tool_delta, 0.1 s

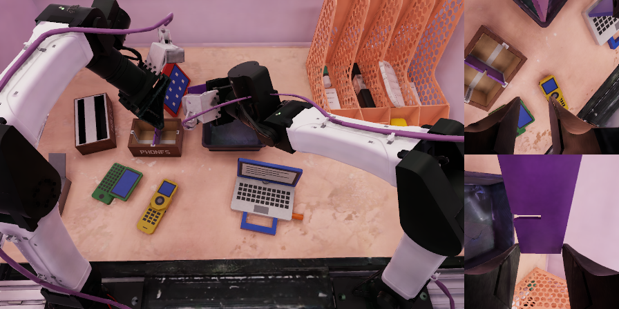R -1 535 469, -48 49 72, -7 -85 53, 47. L -166 527 379, 50 86 6, 62 -31 -73, 34. Camera 701, 0 88 48, 100 0 0

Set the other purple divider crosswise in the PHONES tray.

R545512502479508472454 L500500500500500500501
